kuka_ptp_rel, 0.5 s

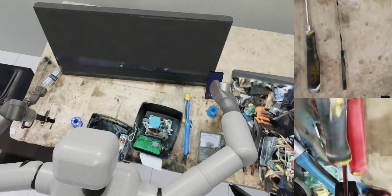R joints 101 47 -127 -62 -50 -57 45, 522 -516 67, 13 -48 -86, 11 87 -47, 5. L joints -92 107 94 -128 -135 63 48, 290 392 95, 29 -2 -96, -3 -100 1, 72. Camera -110 -185 1237, 47 10 -88, 20 -98 0

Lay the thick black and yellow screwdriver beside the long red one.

R: PTP_REL {A1 10.21, A2 2.03, A3 0.93, A4 -9.76, A5 15.66, A6 -0.52, A7 13.82}
R: GRIP(0.0)
L: GRIP(72.4)
